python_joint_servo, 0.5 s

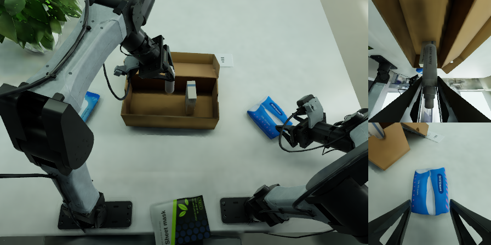R joints -52 88 48 -47 -46 -83, 250 -351 77, 59 41 -70, 56 -83 -2, 74. L joints -19 111 107 -76 30 -111, 350 16 190, -3 -53 -85, 100 -2 -2, 27. Camera -1 14 699, 38 -6 -92, -3 -100 5
right.servo_j([-0.901, 1.533, 0.846, -0.819, -0.798, -1.457])
right.gripper.move(0.074)
left.servo_j([-0.337, 1.932, 1.873, -1.331, 0.528, -1.943])
left.gripper.move(0.027)

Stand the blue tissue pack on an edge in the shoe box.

right.servo_j([-0.888, 1.574, 0.781, -0.695, -0.790, -1.427])
right.gripper.move(0.098)
left.servo_j([-0.336, 1.917, 1.593, -1.068, 0.527, -1.933])
left.gripper.move(0.021)
